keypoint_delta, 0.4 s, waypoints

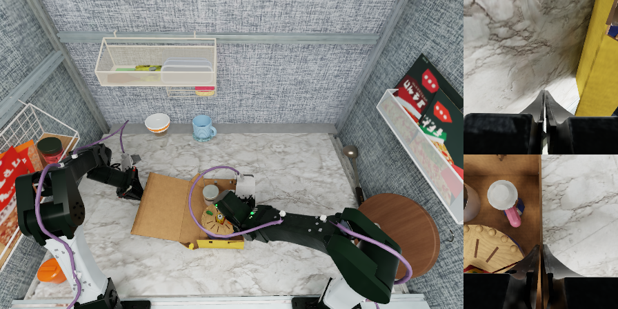R 51 735 378, 6 62 79, 100 -5 -4, 4. L -305 728 418, 68 73 11, 73 -68 1, 0. Camera 806, 1 76 65, 100 -1 0

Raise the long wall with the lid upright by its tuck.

R500500500504500500495500500 L529446499511483512513486512
